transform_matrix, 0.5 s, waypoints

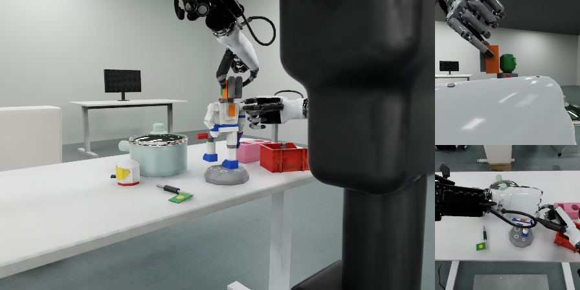R 382 -80 191, 21 92 33, 97 -23 1, 25, tips -67 134 179, -67 174 195, -65 125 142, -84 131 131, -103 137 119. L 362 -31 248, 42 -12 -90, -20 -98 4, 43, tips 38 107 195, 41 182 210, 46 124 155, 66 127 146, 87 134 139. Camera -271 556 254, 75 -64 -18, -65 -76 0
right matrix: -0.083 0.973 0.214 0.382 -0.322 -0.229 0.918 -0.080 0.943 0.007 0.333 0.191; gripper: 0.025; thumb: -0.067 0.134 0.179; index: -0.067 0.174 0.195; middle: -0.065 0.125 0.142; ring: -0.084 0.131 0.131; little: -0.103 0.137 0.119
left matrix: 0.885 -0.196 0.423 0.362 -0.160 -0.980 -0.119 -0.031 0.438 0.037 -0.898 0.248; gripper: 0.043; thumb: 0.038 0.107 0.195; index: 0.041 0.182 0.210; middle: 0.046 0.124 0.155; ring: 0.066 0.127 0.146; little: 0.087 0.134 0.139

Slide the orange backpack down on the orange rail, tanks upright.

right matrix: -0.080 0.975 0.209 0.381 -0.323 -0.223 0.920 -0.078 0.943 0.006 0.333 0.191; gripper: 0.000; thumb: -0.067 0.133 0.179
left matrix: 0.883 -0.193 0.428 0.363 -0.155 -0.980 -0.124 -0.031 0.444 0.043 -0.895 0.246; gripper: 0.000; middle: 0.045 0.124 0.155
